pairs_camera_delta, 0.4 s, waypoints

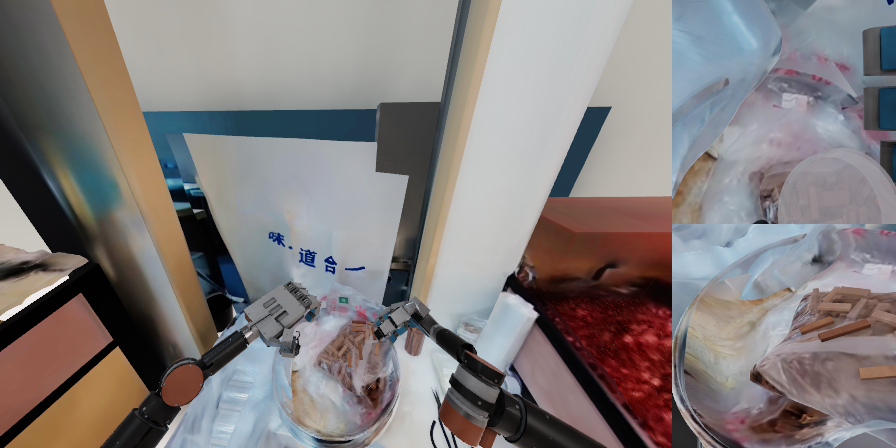R 140 332 658, -78 63 -2, -32 -43 -84, 95, tips -100 -48 145, -135 -162 144, -106 -179 141, -77 -193 139. L -111 317 636, -9 75 66, 20 -64 75, 54, tips -101 58 140, -112 136 142, -76 137 136, -48 150 131. Base. Camera 846, -1 -90 -44

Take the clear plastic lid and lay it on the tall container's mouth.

R: position x=-27 y=-5 z=-16 rotation rx=-3.2 ry=-4.4 rz=+10.4 grip=+3 thumb thumb_x=+0 thumb_y=+0 thumb_z=+0 index index_x=+0 index_y=+1 index_z=+0 middle middle_x=+0 middle_y=+1 middle_z=+0 ring ring_x=+0 ring_y=+1 ring_z=+0 | L: position x=+6 y=-18 z=-11 rotation rx=+1.3 ry=+2.3 rz=-1.0 grip=-1 thumb thumb_x=+0 thumb_y=+0 thumb_z=+0 index index_x=+0 index_y=+1 index_z=+0 middle middle_x=+0 middle_y=+0 middle_z=+0 ring ring_x=+0 ring_y=+0 ring_z=+0 | base forward=+0 left=+0 turn_left=+0.0
